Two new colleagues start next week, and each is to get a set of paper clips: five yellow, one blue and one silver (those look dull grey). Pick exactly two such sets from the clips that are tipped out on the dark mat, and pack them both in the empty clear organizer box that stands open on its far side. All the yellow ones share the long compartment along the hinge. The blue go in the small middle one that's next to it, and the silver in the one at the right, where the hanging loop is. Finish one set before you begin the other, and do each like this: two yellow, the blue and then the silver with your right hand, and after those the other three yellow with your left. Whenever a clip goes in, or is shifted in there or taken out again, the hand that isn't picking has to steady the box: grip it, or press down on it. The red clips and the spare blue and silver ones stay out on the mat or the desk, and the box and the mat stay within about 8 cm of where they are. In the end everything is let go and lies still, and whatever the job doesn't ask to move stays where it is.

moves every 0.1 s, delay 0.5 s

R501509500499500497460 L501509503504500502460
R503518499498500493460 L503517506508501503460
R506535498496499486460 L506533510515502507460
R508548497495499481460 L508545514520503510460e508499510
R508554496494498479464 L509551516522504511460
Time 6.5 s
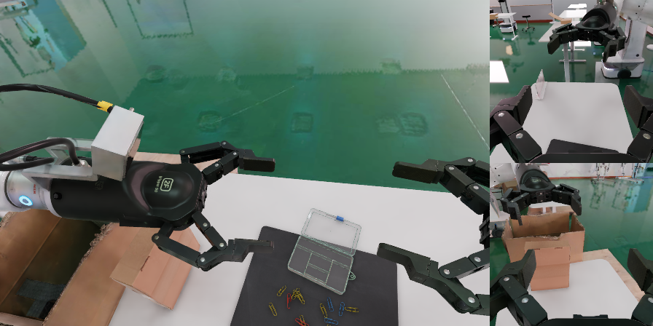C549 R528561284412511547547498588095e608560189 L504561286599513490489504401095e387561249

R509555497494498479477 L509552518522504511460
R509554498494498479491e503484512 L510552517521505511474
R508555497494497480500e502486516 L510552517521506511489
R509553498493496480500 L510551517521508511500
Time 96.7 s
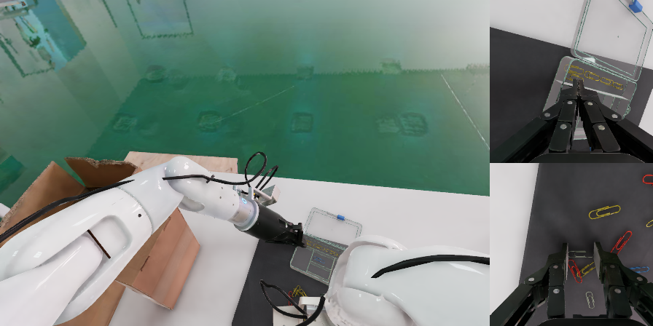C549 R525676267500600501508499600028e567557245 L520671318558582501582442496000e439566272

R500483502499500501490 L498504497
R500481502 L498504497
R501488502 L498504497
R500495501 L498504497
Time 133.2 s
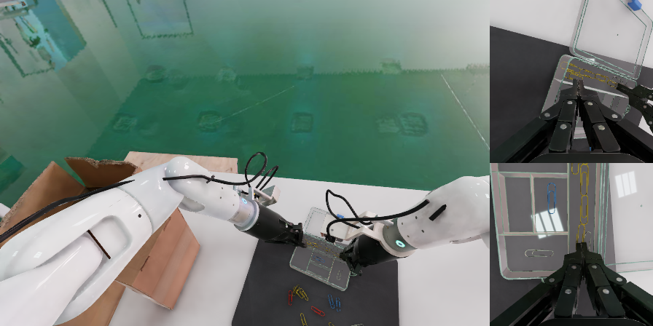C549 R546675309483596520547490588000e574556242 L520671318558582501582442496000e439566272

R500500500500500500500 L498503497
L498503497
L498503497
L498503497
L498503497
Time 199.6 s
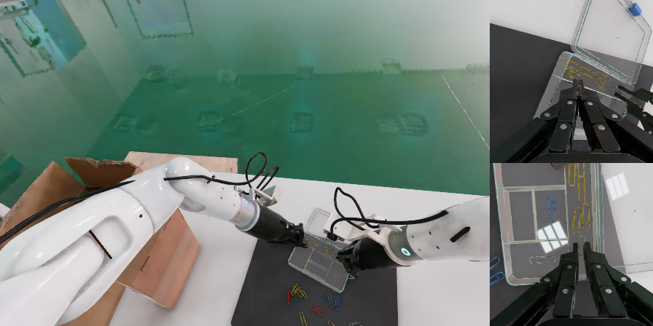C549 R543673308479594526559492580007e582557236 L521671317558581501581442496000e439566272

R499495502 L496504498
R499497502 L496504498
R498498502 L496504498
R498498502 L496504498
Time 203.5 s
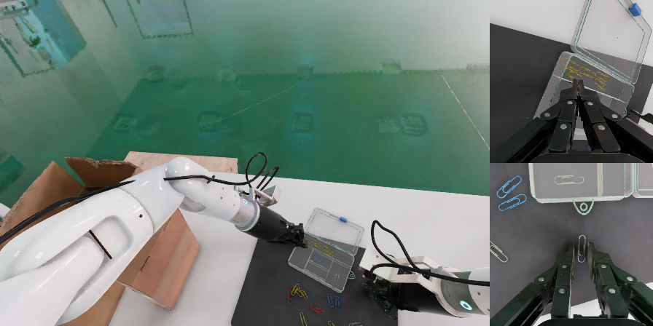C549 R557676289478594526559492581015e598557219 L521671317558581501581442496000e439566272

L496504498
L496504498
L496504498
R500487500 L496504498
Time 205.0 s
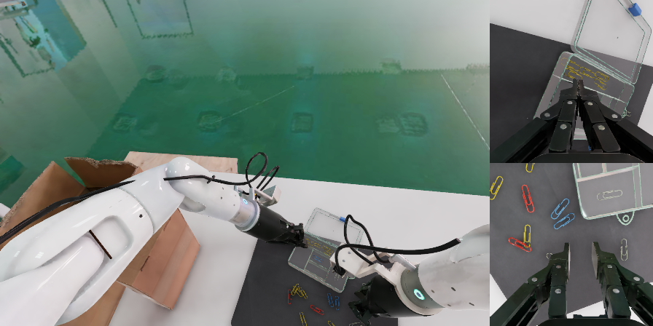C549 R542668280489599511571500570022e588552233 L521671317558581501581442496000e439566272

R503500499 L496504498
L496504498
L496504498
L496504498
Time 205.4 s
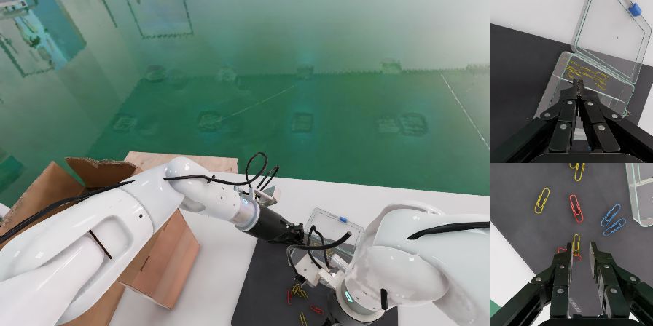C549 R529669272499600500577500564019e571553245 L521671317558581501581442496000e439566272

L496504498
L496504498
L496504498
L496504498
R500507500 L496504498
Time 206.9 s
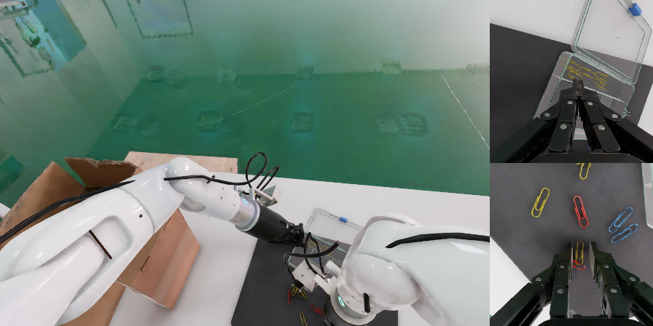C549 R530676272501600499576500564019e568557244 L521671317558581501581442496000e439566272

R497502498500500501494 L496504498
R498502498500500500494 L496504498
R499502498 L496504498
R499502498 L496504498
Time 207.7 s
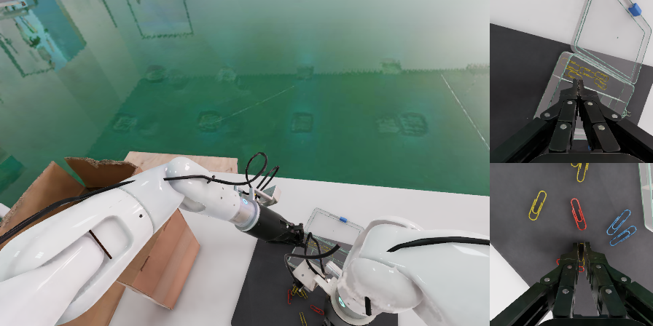C549 R530676272501600501577499564007e569557244 L521671317558581501581442496000e439566272

R498497500 L496504498
R498496503 L496504498
R499494507 L496504498
R499492510 L496504498
R498490510 L496504498
R498485507 L496504498
R499481504 L496504498
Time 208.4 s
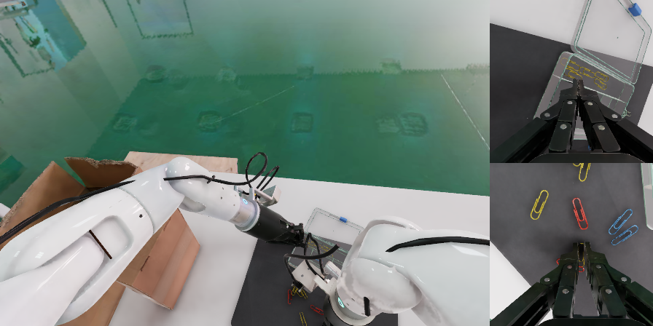C549 R530676272501600500577499564007e568557244 L521671317558581501581442496000e439566272

R499487503 L496504498
R500495502 L496504498
L496504498
L496504498
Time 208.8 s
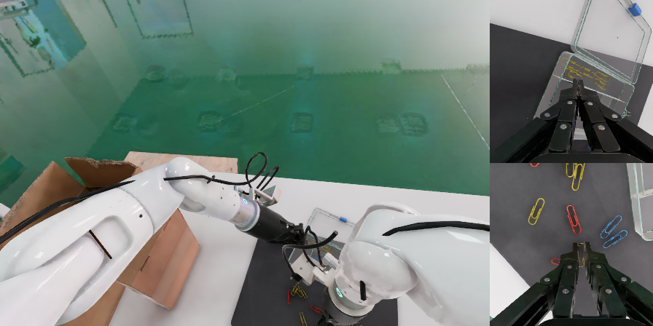C549 R529674274501600500577499564007e567555246 L521671317558581501581442496000e439566272

L496504498
L496504498
L496504498
L496504498
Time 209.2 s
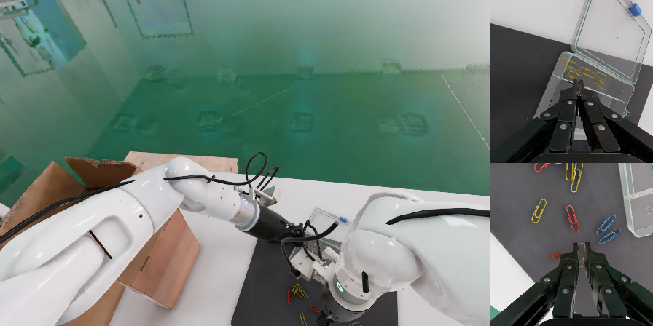C549 R529669276501600500577499564007e568552247 L521671317558581501581442496000e439566272

R505498511501497501494 L496504498
R509496522503495502494 L496504498
R518497544506491502494 L496504498
R523500558508487503494 L496504498
R526501562509488503494 L496504498
R524502557509489502494 L496504498
R516502540506493501494 L496504498
R507502525504496501494 L496504498
R500510511502498501494 L496504498
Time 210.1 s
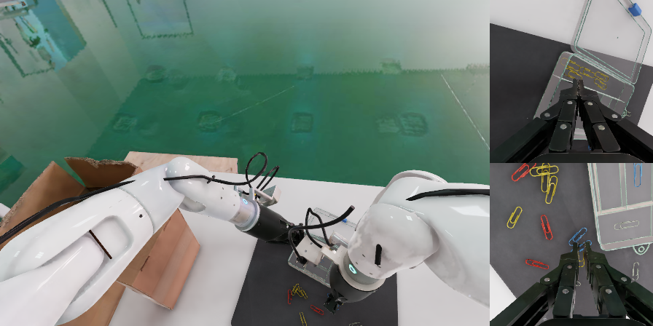C549 R534668287498600505568497574007e569551246 L521671317558581501581442496000e439566272

R499517504 L496504498
R497516499 L496504498
R497510500 L496504498
R498505501500499500514 L496504498
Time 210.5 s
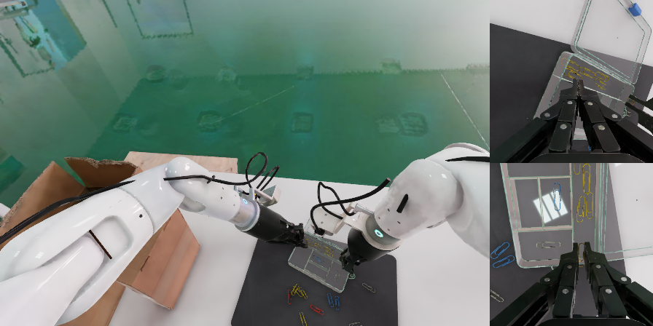C549 R544668307495599515557490582007e569551247 L521671317558581501581442496000e439566272

R499503500500499500506 L496504498
L496504498
L496504498
L496504498
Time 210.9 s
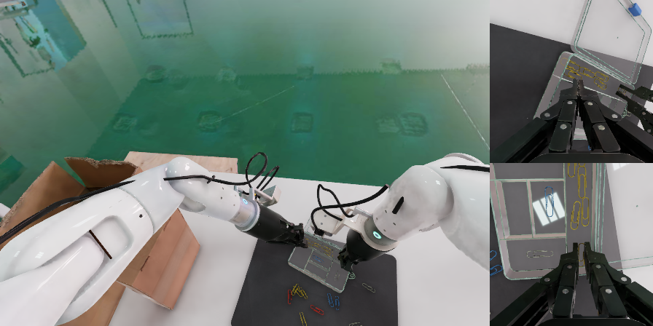C549 R544673308494598516556490582007e566553247 L521671317558581501581442496000e439566272

L496504498
L496504498
L496504498
L496504498
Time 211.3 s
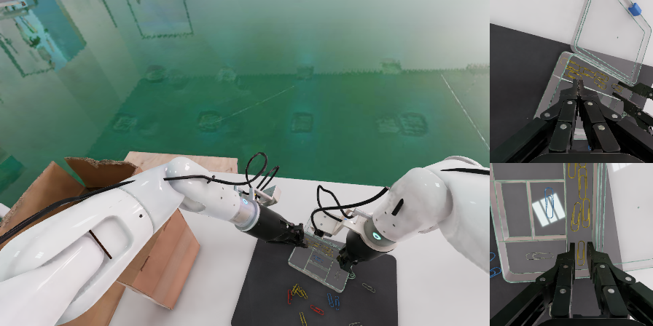C549 R544674308494598516556490582013e566554247 L521671317558581501581442496000e439566272

L496504498
R500491500 L496504498
R500481500 L496504498
R494480492499505501514 L496504498
R489485484498510502514 L496504498
R477494468496517503500 L496504498
R469497458495525503495 L496504498
R462500450494527503493 L496504498
R463501450493527503494 L496504498
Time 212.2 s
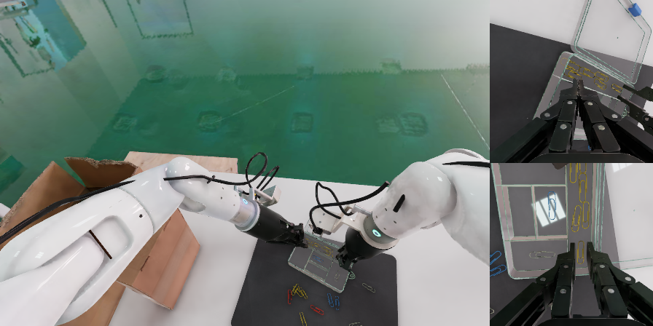C549 R543670308493598516557490581014e568552247 L521671317558581501581442496000e439566272

R465503454494525503500 L496504498
R465505458495523503500 L496504498
R475505471496515502500 L496504498
R484503482498509501500 L496504498
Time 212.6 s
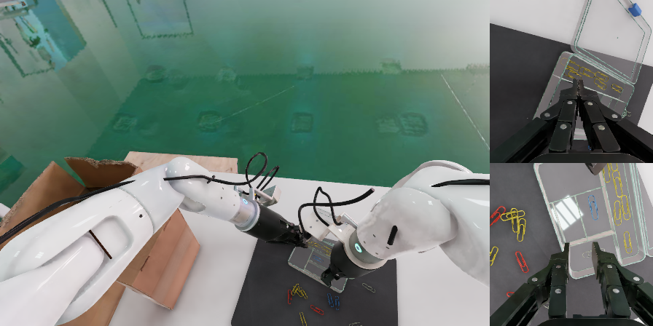C549 R531667295492599513580498560022e571551245 L521671317558581501581442496000e439566272

R494501494500505500500 L496504498
R498500497 L496504498
L496504498
L496504498
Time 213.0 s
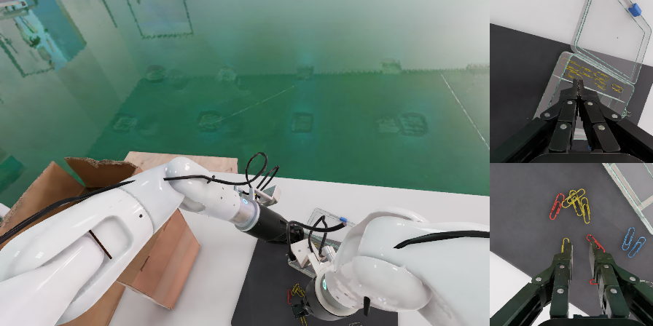C549 R517669277491599507596506527019e569556245 L521671317558581501581442496000e439566272

L496504498
L496504498
L496504498
L496504498
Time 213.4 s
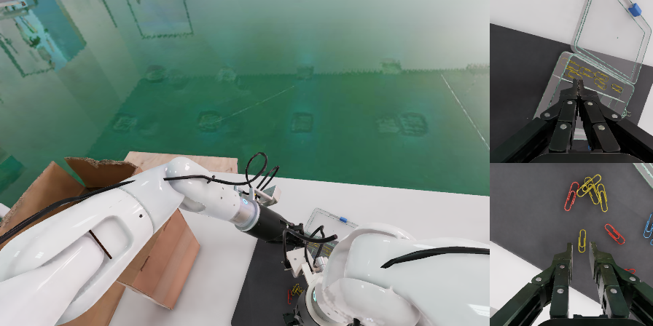C549 R514670274491599507597507521019e567558245 L521671317558581501581442496000e439566272

L496504498
L496504498
R500505501 L496504498
R500511501501500499500 L496504498
R499515500502500499500 L496504498
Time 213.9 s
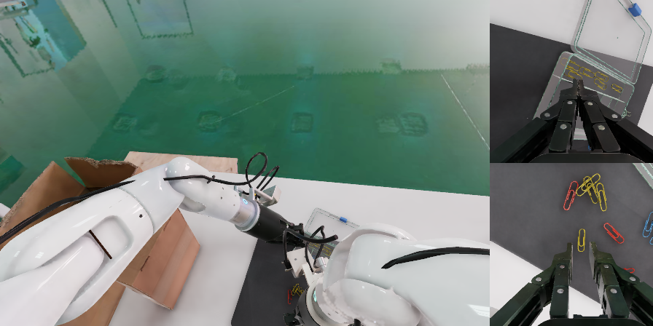C549 R514669274491599507597507521019e567558244 L521671317558581501581442496000e439566272

R497516499 L496504498
R498512499 L496504498
R499509499 L496504498
R499505499501500500491 L496504498
R499503499501500500491 L496504498
R498502498500499500484 L496504498
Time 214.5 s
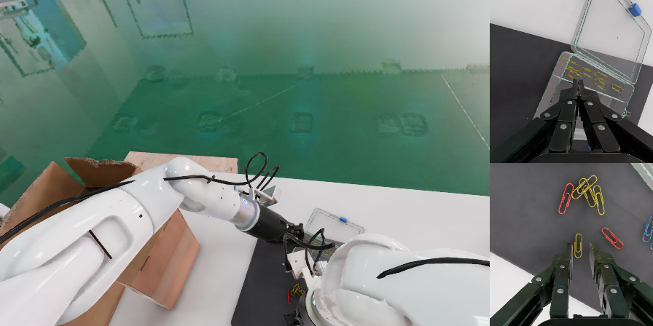C549 R515673275493599508598506521019e567560244 L521671317558581501581442496000e439566272

R498502497499499500489 L496504498
R498502497499500500494 L496504498
R498502497499500500494 L496504498
R498502497499500500494 L496504498
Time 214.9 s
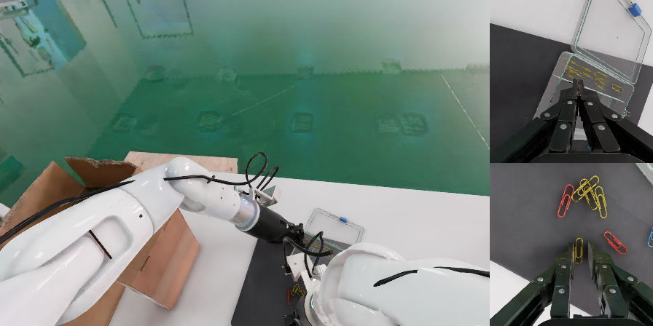C549 R515676275493599510598505521014e566562243 L521671317558581501581442496000e439566272

R498502497 L496504498
R498502497 L496504498
R498502497 L496504498
R498502497 L496504498
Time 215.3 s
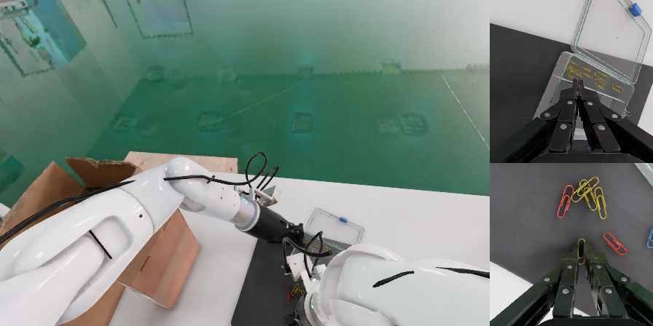C549 R515676275493599510598505521007e566562243 L521671317558581501581442496000e439566272

R498502497 L496504498
R499500497 L496504498
R499497497 L496504498
R498492497 L496504498
R499487500 L496504498
R500484500498499501494 L496504498
R500482500 L496504498
R501489500 L496504498
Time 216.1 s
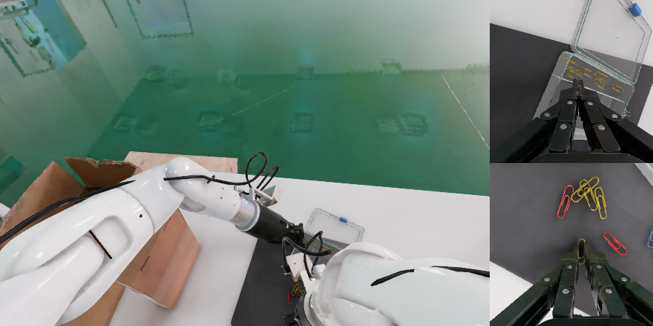C549 R514676275493599509598505521007e566561243 L521671317558581501581442496000e439566272

R499496499 L496504498
L496504498
L496504498
L496504498
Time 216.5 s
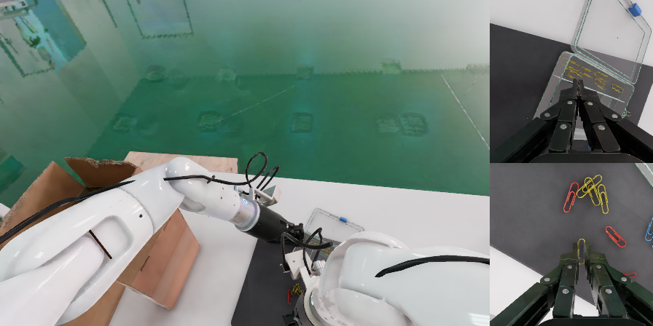C549 R514671275492599508597506522007e566559244 L521671317558581501581442496000e439566272

L496504498
L496504498
L496504498
R507499508500495499494 L496504498
R514498516501490499494 L496504498
R528499532504482498494 L496504498
R539500541506475498494 L496504498
R546500548506473497494 L496504498
R545500548506473496494 L496504498
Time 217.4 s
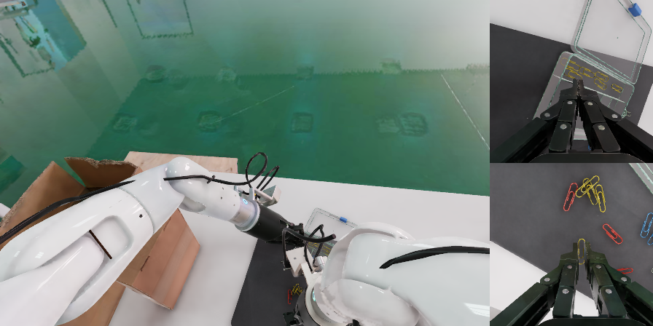C549 R515669275492599507597506524007e567557245 L521671317558581501581442496000e439566272

R540501545506475496494 L496504498
R538503541505477496494 L496504498
R526503529503485498494 L496504498
R514501520503492499494 L496504498
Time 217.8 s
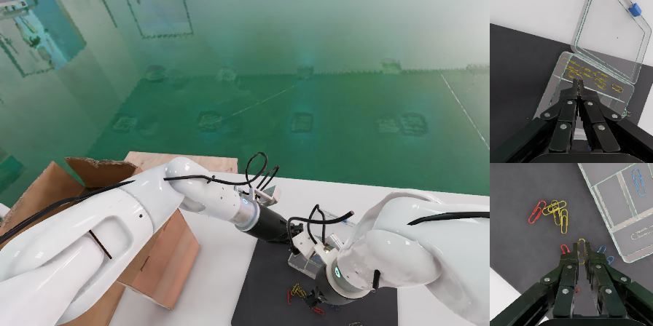C549 R526668288493599510585501553007e571553245 L521671317558581501581442496000e439566272

R504507509502496500494 L496504498
R501514503 L496504498
R498514499 L496504498
R498509500 L496504498
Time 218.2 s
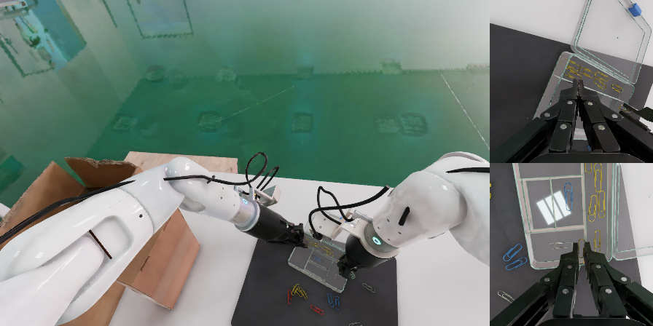C549 R543669304494599515559492580007e571551246 L521671317558581501581442496000e439566272

R499505501500500500514 L496504498
R500503500500500500506 L496504498
L496504498
L496504498
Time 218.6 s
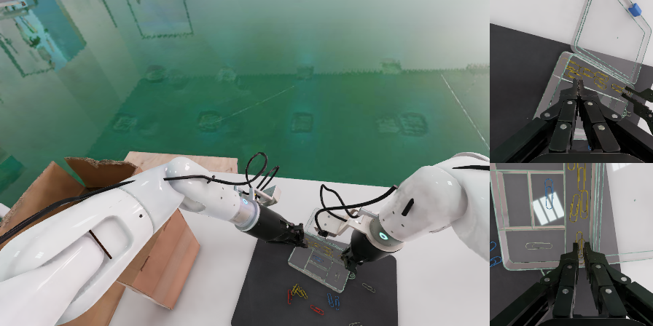C549 R546672307494598516555490583007e569552246 L521671317558581501581442496000e439566272

L496504498
L496504498
L496504498
L496504498
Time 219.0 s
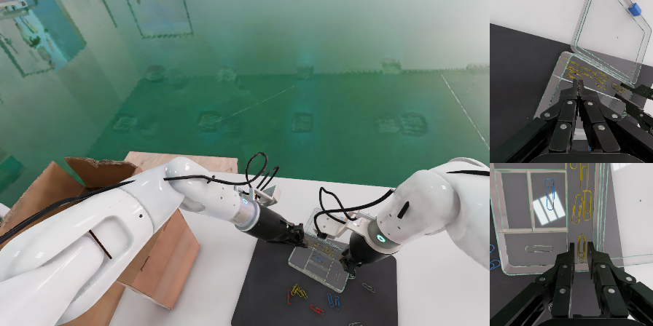C549 R546674307494599516555490583013e568554246 L521671317558581501581442496000e439566272

L496504498
L496504498
R500491500 L496504498
R500483500 L496504498
R500482496499505500514 L496504498
R498486491497511501514 L496504498
R495493482495521502500 L496504498
R492497476494530502495 L496504498
R491500471493532502493 L496504498
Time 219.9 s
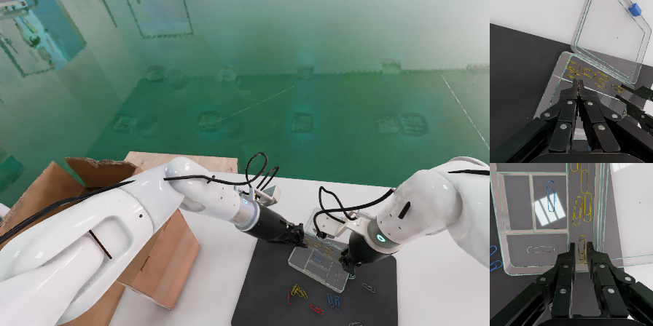C549 R545672307494598516555490583012e569553246 L521671317558581501581442496000e439566272

R492500471493533501494 L496504498
R492501471493533500500 L496504498
R491501471494532500500 L496504498
R490503472494530500500 L496504498
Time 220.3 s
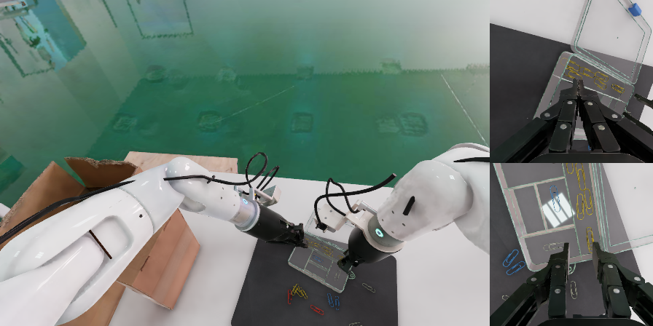C549 R543667303494599513574495567025e571550246 L521671317558581501581442496000e439566272

R492505474495528499500 L496504498
R494505482496519499500 L496504498
R495504488497510499500 L496504498
R499502495499506499500 L496504498
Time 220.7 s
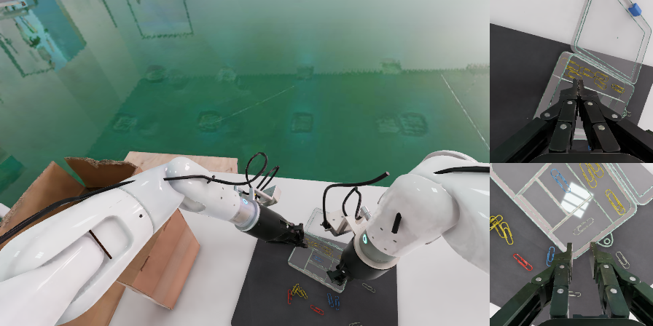C549 R539667292497600506598502521019e570550246 L521671317558581501581442496000e439566272

R499501498 L496504498
L496504498
L496504498
L496504498
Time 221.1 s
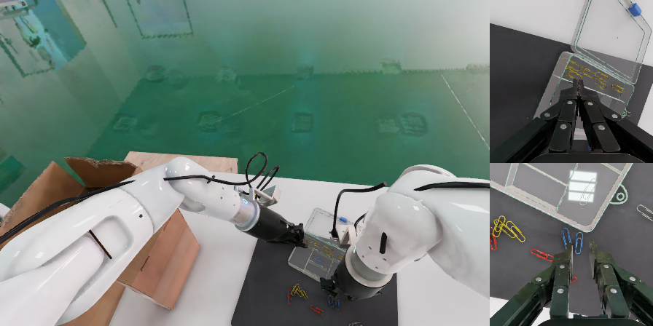C549 R536669284499600501599501487019e569552246 L521671317558581501581442496000e439566272

L496504498
L496504498
L496504498
R501504499500500500482 L496504498
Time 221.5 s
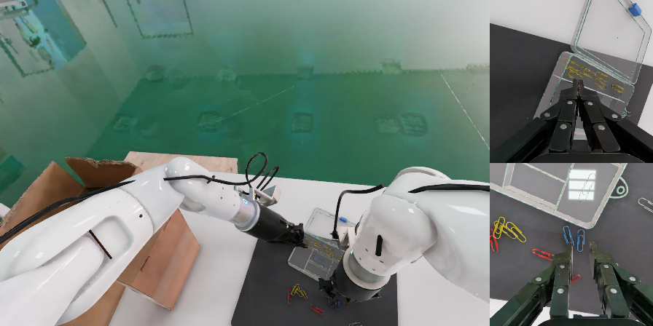C549 R536669283499600500599501483019e569553246 L521671317558581501581442496000e439566272

R501507499500499500482 L496504498
R500508499500499500490 L496504498
R500507500 L496504498
R499509501 L496504498
R499511501 L496504498
R499509501 L496504498
R498507501 L496504498
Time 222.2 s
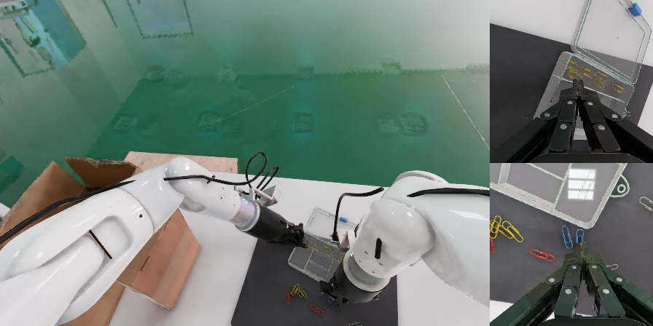C549 R536671283499600500599501484000e568554246 L521671317558581501581442496000e439566272

R498504501 L496504498
R499502500 L496504498
R500501499 L496504498
R501501498 L496504498
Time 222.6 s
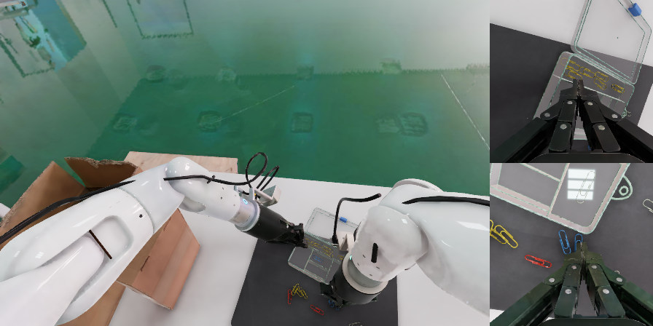C549 R536675283499600500599500484000e568555245 L521671317558581501581442496000e439566272

R503501497 L496504498
R506502495 L496504498
R506502495 L496504498
R505502496 L496504498
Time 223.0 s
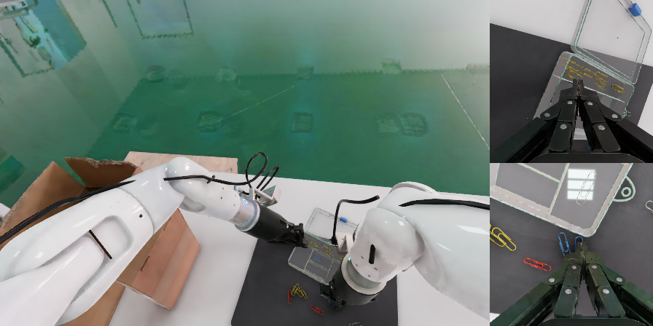C549 R536676283500600500599500484000e567556245 L521671317558581501581442496000e439566272

R503497496 L496504498
R503493497 L496504498
R502488499500500500518 L496504498
R500486502500500500518 L496504498
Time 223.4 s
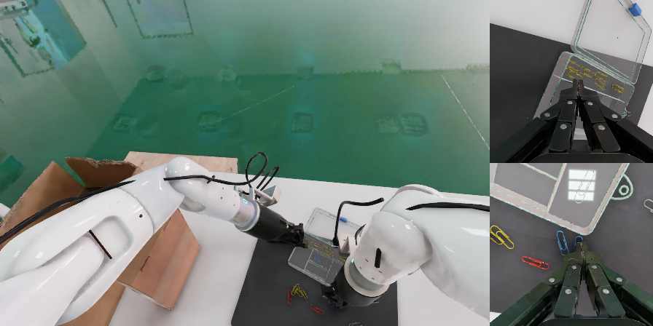C549 R537676282499600501599501484000e569556244 L521671317558581501581442496000e439566272

R498487502500500500515 L496504498
R498488502 L496504498
R497493501 L496504498
R498497501 L496504498
